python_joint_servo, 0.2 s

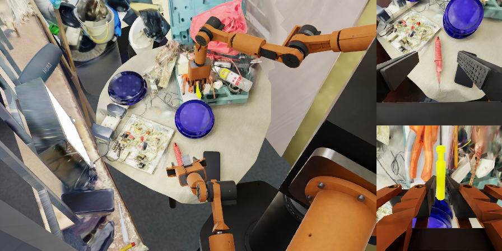R joints 142 -91 -94 -28 -2 75 43, 573 -285 80, 9 -7 -99, -63 -77 0, 16. L joints -76 -95 140 -98 21 54 -12, 403 41 124, 50 -40 -77, -62 -79 1, 71. Camera 97 430 1202, 31 -42 -86, -81 -59 0
right.servo_j([2.474, -1.580, -1.641, -0.490, -0.029, 1.314, 0.750])
right.gripper.move(0.016)
left.servo_j([-1.318, -1.655, 2.445, -1.718, 0.374, 0.935, -0.216])
left.gripper.move(0.071)

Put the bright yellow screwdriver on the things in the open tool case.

right.servo_j([2.480, -1.582, -1.642, -0.479, -0.031, 1.308, 0.753])
right.gripper.move(0.010)
left.servo_j([-1.319, -1.656, 2.446, -1.711, 0.377, 0.936, -0.214])
left.gripper.move(0.073)
